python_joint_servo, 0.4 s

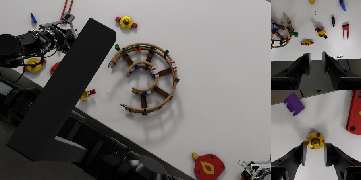R joints 22 58 -35 36 68 29 -62, 192 -486 46, -1 -1 -100, 17 99 -1, 37. L joints 3 -79 18 124 -74 29 41, 265 276 200, 57 -3 -82, 5 100 0, 26. Camera 38 -107 1193, 18 11 -98, 53 -85 0
right.servo_j([0.384, 1.006, -0.605, 0.629, 1.183, 0.509, -1.076])
right.gripper.move(0.037)
left.servo_j([0.046, -1.372, 0.319, 2.167, -1.291, 0.511, 0.717])
left.gripper.move(0.026)

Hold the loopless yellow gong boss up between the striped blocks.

right.servo_j([0.420, 0.954, -0.625, 0.528, 1.136, 0.550, -1.017])
